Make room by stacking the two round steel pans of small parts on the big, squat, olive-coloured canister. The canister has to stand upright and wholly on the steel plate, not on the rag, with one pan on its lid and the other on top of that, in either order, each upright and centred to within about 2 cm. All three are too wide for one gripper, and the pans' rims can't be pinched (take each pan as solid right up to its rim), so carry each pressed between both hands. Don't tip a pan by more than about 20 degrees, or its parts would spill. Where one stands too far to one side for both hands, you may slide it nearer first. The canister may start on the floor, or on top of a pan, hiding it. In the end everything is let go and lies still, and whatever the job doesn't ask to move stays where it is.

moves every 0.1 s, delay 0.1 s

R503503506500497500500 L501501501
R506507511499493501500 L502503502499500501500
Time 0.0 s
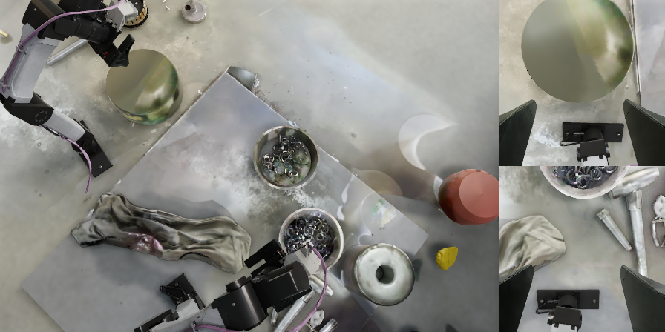C577 R515737238539588528558500419087 L406738390537588528561499421087

R514517527499483502500 L506507506498499502500
R521526542499474502500 L509511509497499503500
R525536556500465502500 L513517513496498504500
R525542562500460503500 L516520516496498504500
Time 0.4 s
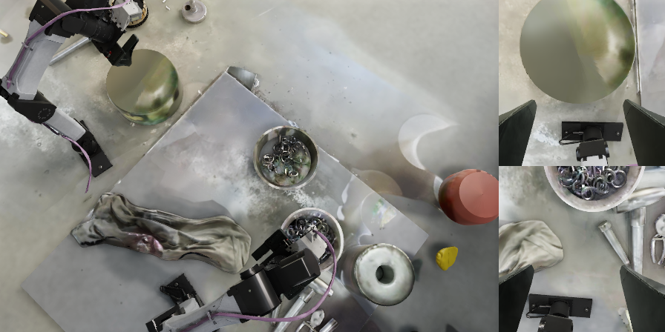C577 R522743246533589532569499428087 L407741392534590526562499422087

R523546565502457502500 L522527519497498505500
R522546568504456501500 L525533521497498505500
R519543569506456499500 L529541524496498506500
R518541570508456499500 L531547526495498506500
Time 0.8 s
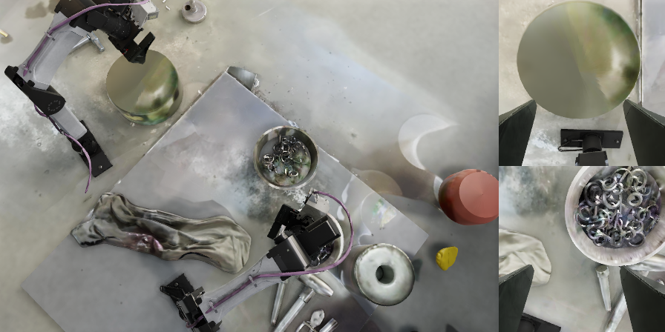C577 R531761265513591540592504461087 L415751399529593523564499423087

R517540570511456497500 L535554530495498506500
R516541571513457497500 L537558531496498506500
R511537565514461497500 L535556529496498506500
R507534560514465497500 L533549526497498505500
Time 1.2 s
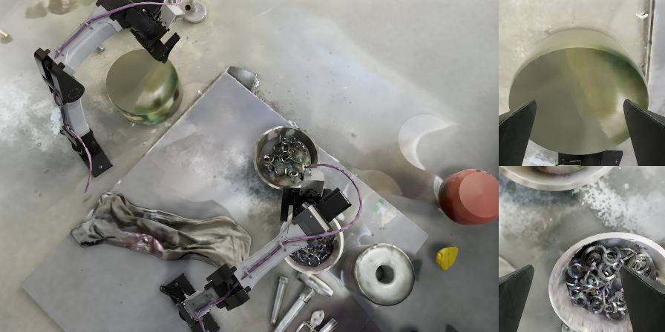C577 R537779285494589546600507501087 L426770409522596517565498424087

R504521546513473497500 L527530521
R502510535512480497500 L522514517503499499500
R501499524510487497500 L514500510504500498500
R500494517508492498500 L511494508504500498500
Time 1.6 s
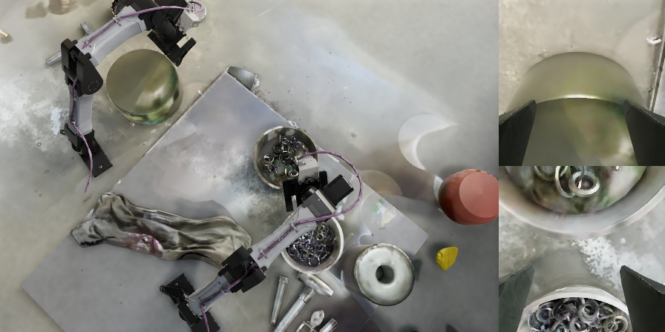C577 R540789296482585550597505525087 L433784414516598513567499425087

R499493514506494499500 L508494505503500498500
R498495512505496499500 L508495504502500498500
R497497510504496500500 L507496503
R496498509503497501500 L507496503
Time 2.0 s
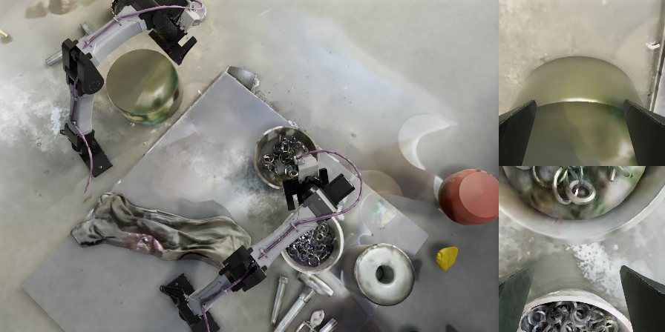C577 R540788297482584552596503528087 L433783415517598514567499426087

R496498509503497501500 L507496503
R496498509503497501500 L506496503
R496497509503497501500 L506496503
R496497509504497500500 L506496503
R497497509504497500500 L506496503
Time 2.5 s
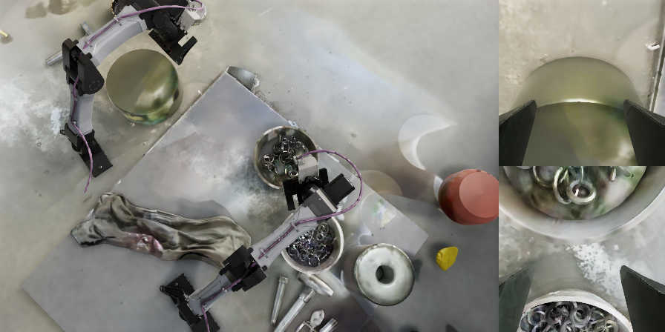C577 R540789297482584551596503529087 L434783415517598514567499426087

R496497509503497501500 L506496503
R496498508503497501500 L506496503
R496497509503497501500 L506496503
R496498509504497501500 L505497502
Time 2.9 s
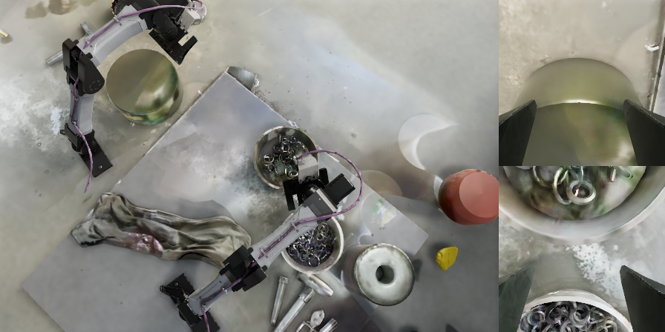C577 R540788297482584551596503529087 L434783416518597515567499426087

R496498509504498501500 L503498501
R496498509503498501500 L502499500
R496498508503498500500 L502499500
R496498508503498500500 L502499500
R496498508503498501500 L502499500
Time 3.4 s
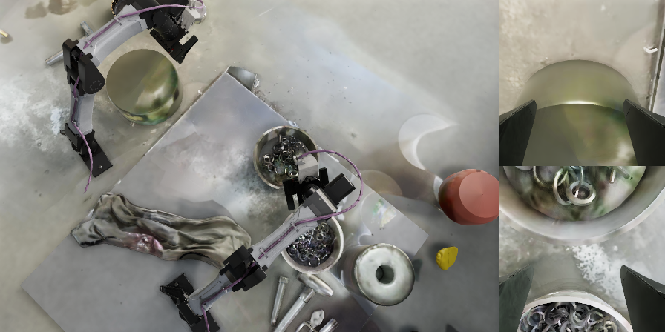C577 R541788297482584552596502529087 L435782416518597515567499426087

R495498507503498501500 L502499500
R495498507503498501500 L502499500
R495498507503498501500 L502499500
R495498507503498501500
R495498507503498501500
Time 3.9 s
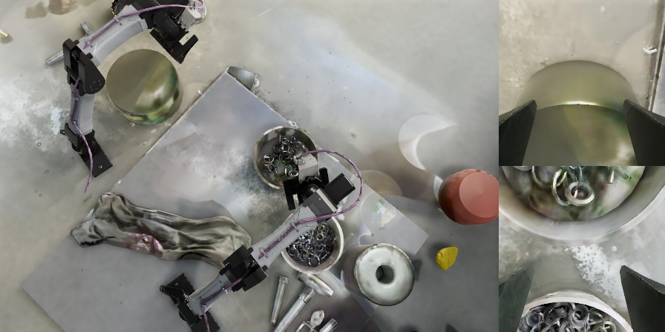C577 R541788298482584552596502529087 L435782416518597516567499425087

R495498507503498501500
R495498507503498501500
R495498506502498501500
R496498504
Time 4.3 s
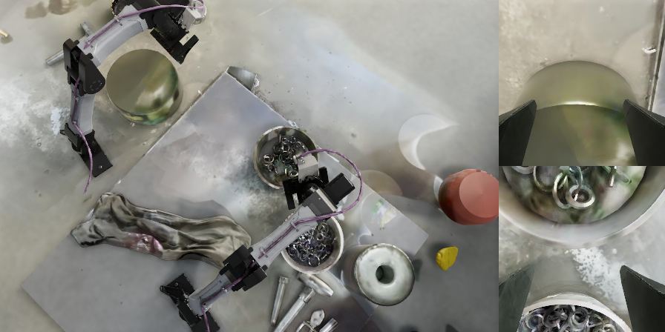C577 R540788298481583553595502530087 L435782416518597516567499425087

R499499503
R500499502
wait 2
R499509498 L496510502
R498520495501501500500 L493520504500498500500
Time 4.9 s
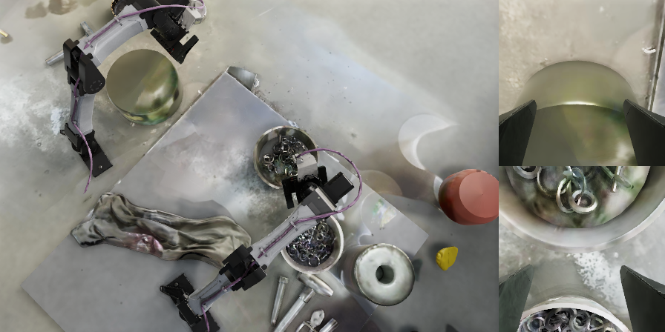C577 R540789299481582554595502531087 L435782416519597516567499425087

R495530495 L490532501
R495524496 L487534495
R498507502 L486523493
R497498505501501498500 L485510493
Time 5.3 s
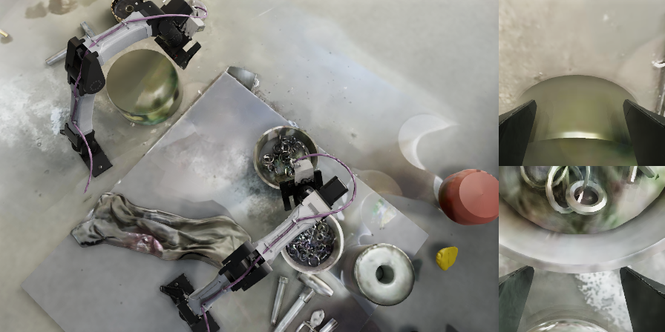C577 R538803299479583552595505531087 L435795416517597514567499425087

R494490511502501498500 L484496492
R490489515503501500500 L483489491502499499500
R482488519503499502500 L478488488501499500500
R475487523504498504500 L475492485500499501500
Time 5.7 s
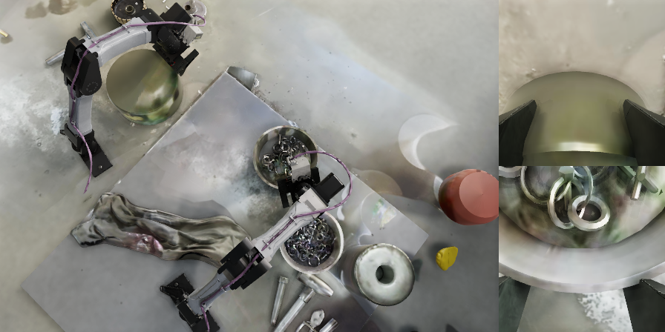C577 R537804302479582553595503532087 L432799413516598513567499425087

R468486529504496503500 L467494477
R464486534505496503500 L464494474
R460486539504496502500 L458495467
R458487541504496502500 L454497463
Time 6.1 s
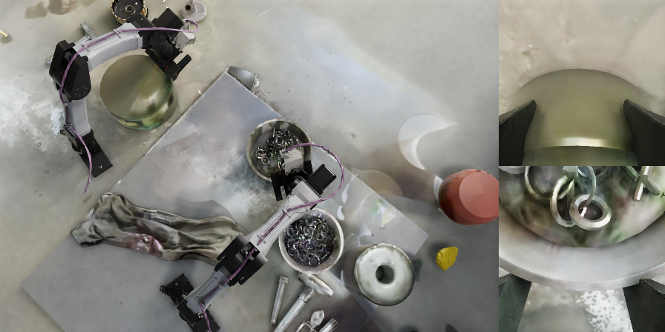C577 R530804309476581553594504535087 L425798407515598514566500425087

R457487541503497502500 L457497467
R458487542503497501500 L462498472
R466488537502498501500 L476499485
R475491532 L484499492
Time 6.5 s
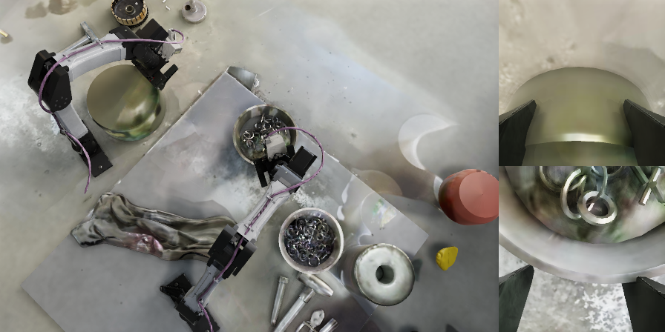C577 R517802321473580553591505540087 L415797398515598514567500426087

R489497518 L497493504501499498500
R499501507499503500500 L506487512503499496500
R515499492498505498500 L506487512503499496500
R527496481497507496500 L504490510502499497500
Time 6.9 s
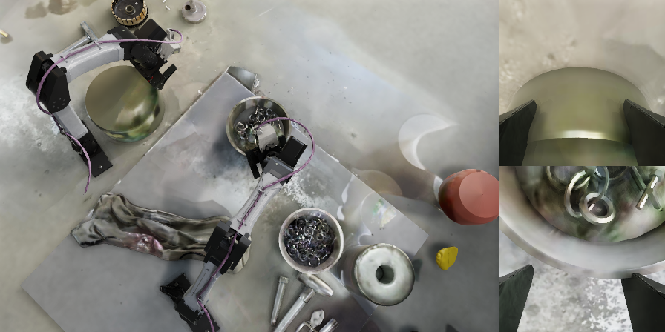C577 R512800326472580553591504542087 L416795399516597515567501426087

R524482478497506496500 L499481506
R520469476497506496500 L499467506
R500451483498508496500 L492450513498491498500
R484434492501510495500 L482442518496484498500
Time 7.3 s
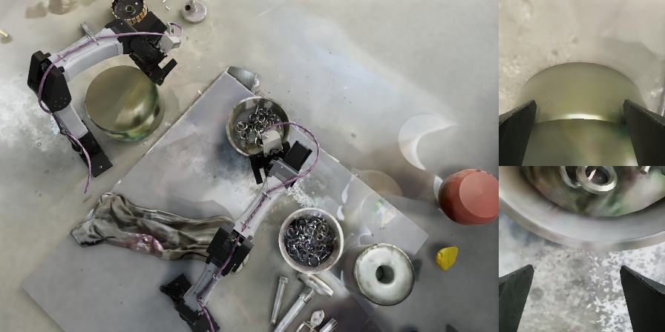C577 R514801320472582549592509538087 L417790400515598514567500426087

R460438503502516496500 L467460519491473498500
R438457510500521499500 L459481517488467498500
R427482515497525504500 L455498510485463498500
R427497514495529508500 L456504505485463498500
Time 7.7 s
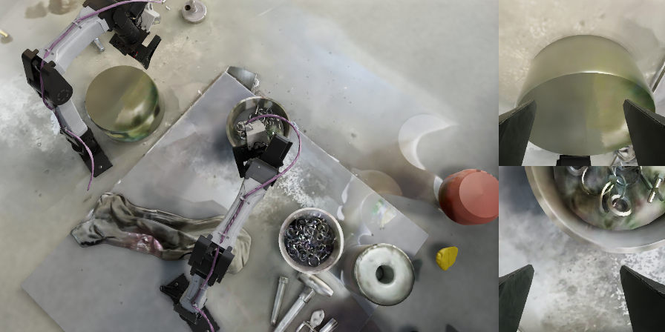C577 R503785322479581554595504531087 L407774405511599510582497443087

R434498514497532509500 L459504502486463497500
R437491515499533509500 L460504498485463497500
R437483517502533509500 L462507495484463497500
R437480520504532510500 L463509493483463497500
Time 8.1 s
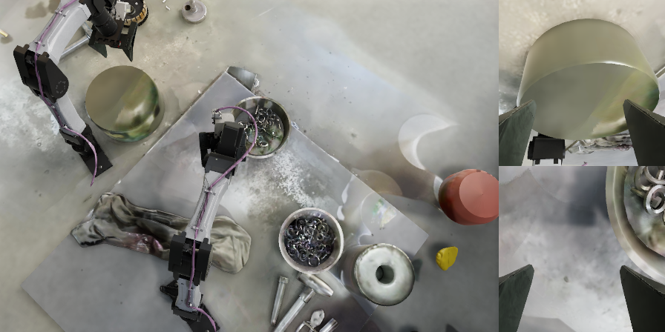C577 R472788331483581555599514510087 L389775408509600498598491485087

R438479520506532512500 L465510490483463496500
R439480521506532513500 L466510489483463496500
R440478521507532515500 L469509487483464496500
R440476525508531516500 L471509487483464496500
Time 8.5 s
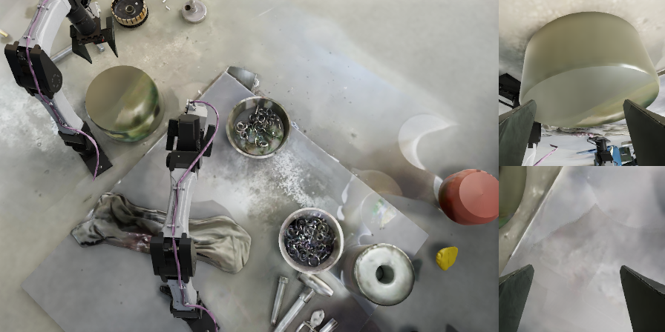C577 R449785339485578561597525492087 L378776407513599488597490521087

R441475529509530518500 L473511487482465495500
R442474534510530520500 L474511487483465495500
R450479536508528519500 L478514487484468495500
R458484536506525518500 L482515488486471495500
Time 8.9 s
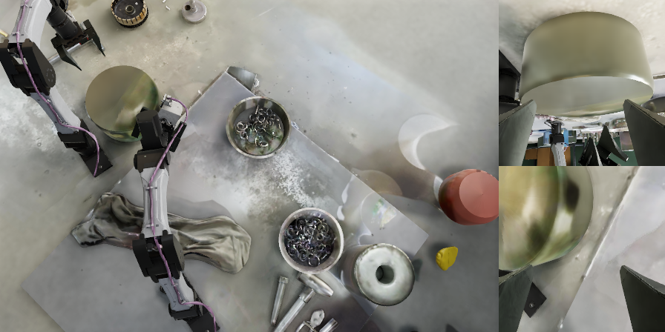C577 R421778347486569571586545474087 L365779405522595478580495559087

R477488532505521513500 L490515490489479496500
R493491526504517509500 L495514493493486496500
R505492518503513504500 L500510494496492497500
R509493513502510501500 L501506495497495497500
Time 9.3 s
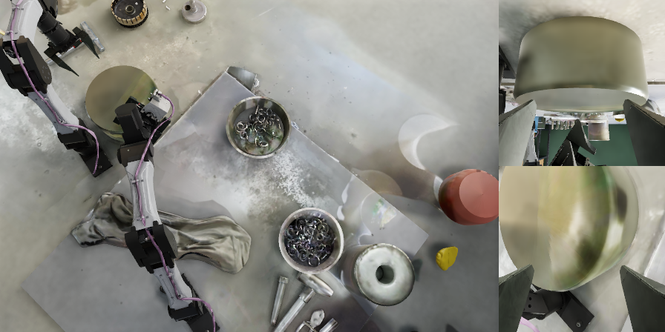C577 R410776355486564575575557465087 L361783403528592474567501574087

R510494509502508500500 L501504495497496497500
R509495508502507499500 L500504495498497497500
R510497507501506499500 L500504496498497497500
R510497507501506499500 L500504496498497498500
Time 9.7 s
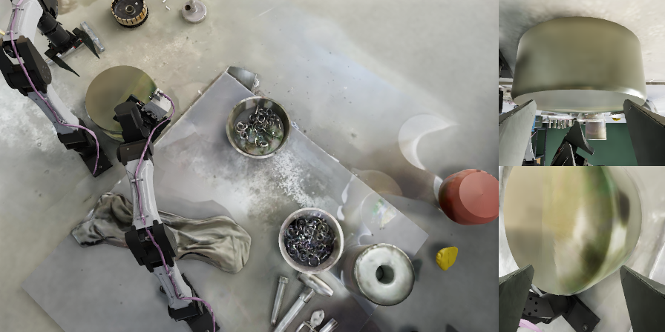C577 R410775356487564576573558464087 L362783403529592474566501575087

R509497507502506499500 L500504496498497498500
R509497507502506499500 L500504496498497498500
R509498507501506499500 L500504496498497498500
R509498507501506498500 L499504496499498498500
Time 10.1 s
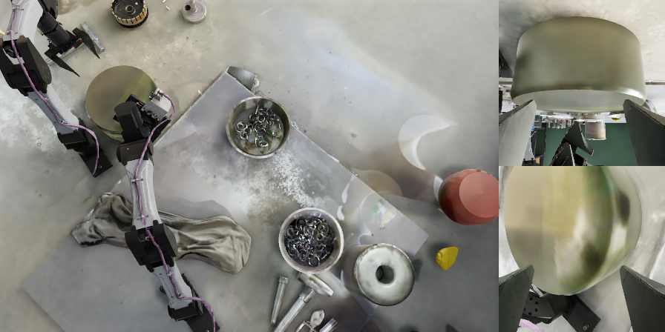C577 R410775356487564576573558463087 L362783403529592474566501575087

R509497507502506498500 L500503496499498498500
R510497507502506498500 L500503496499498498500
R510497506502506499500 L500502496
R509498506501506499500 L500502496
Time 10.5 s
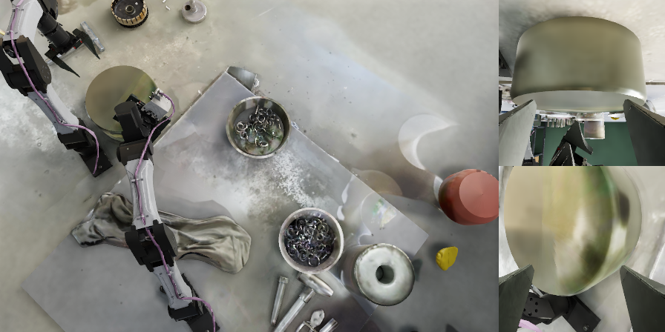C577 R410775356487564576573558463087 L362784403529592473565501576087

R509498506501506499500 L500502496
R509497506502506498500 L500502496
R509497506502505498500 L499502496
R509498506502505498500 L499501496
R509497506501505499500 L500500498
R509497506501505499500
R509497506502505499500
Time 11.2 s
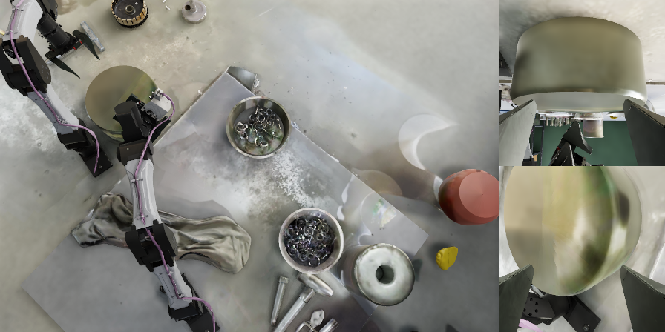C577 R410775356488564576572558463087 L361784402530591473565501576087

R509497506502505499500
R509498506501505499500
R509498506501505498500 L500500498
R509497506502505499500
R509497506502506499500
R509498506501505498500
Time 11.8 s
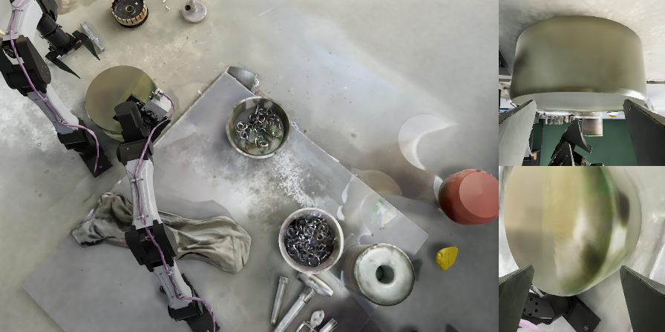C577 R410775356488564576572558463087 L362784402531591472564501577087

R509498506501505498500
R508510506501505498500 L499505498
R507522505500505498500 L497512497
R507532503499505498500 L498524497
R508540500497505497500 L499533498
R507539501497505498500 L501538497
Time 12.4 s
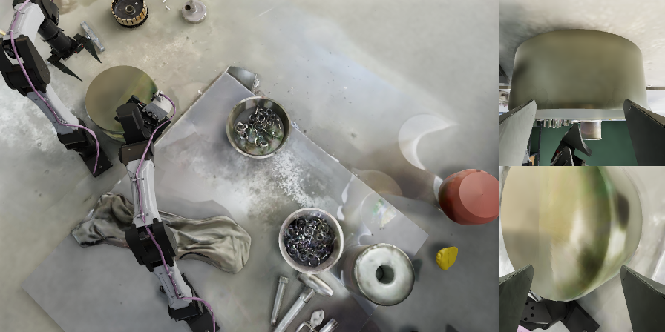C577 R410779357487563577572559464087 L361791402531591474563500577087

R507536502498505498500 L503541495
R505532503498505498500 L505537493497502499500
R504528503498505498500 L507531492496502499500
R500516508500505498500 L510517493499502500500
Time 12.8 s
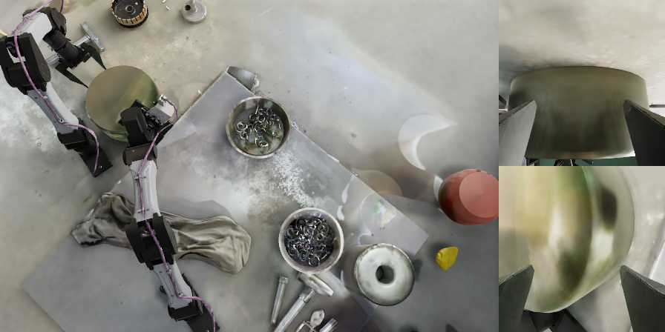C577 R410788357487564576572558463087 L361803401531592475563499577087

R498505512502505499500 L512506494501502500500
R497500514502505499500 L514500493
R497493517503506499500 L514496494502502500500
R497492516503506499500 L514494494503501501500
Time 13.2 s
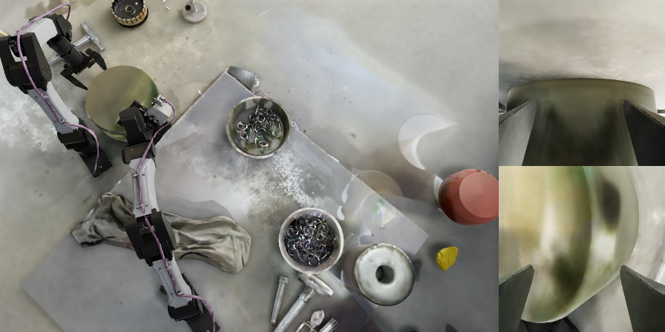C577 R407792358487565575573558463087 L363808399531591474564500577087

R496494515503506499500 L514494494503501500500
R496497512502505499500 L514494495
R492496512503504501500 L513494495501501499500
R488493510503502503500 L515494494499501497500
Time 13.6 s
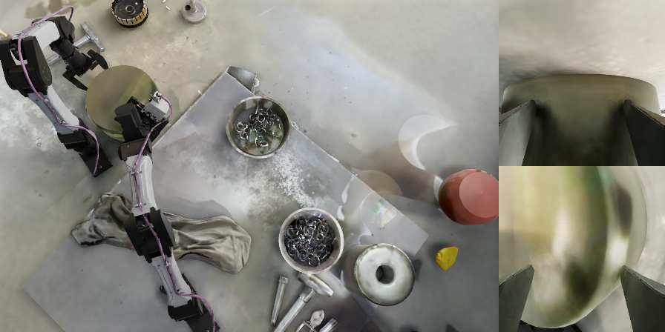C577 R405791361489565575573557462087 L365807397531592477564498577087

R483491508504501505500 L517494492498501496500
R476482506506499507500 L520493490497502494500
R469472505507497509500 L523493489496501492500
R458466503508494512500 L528491486494501489500
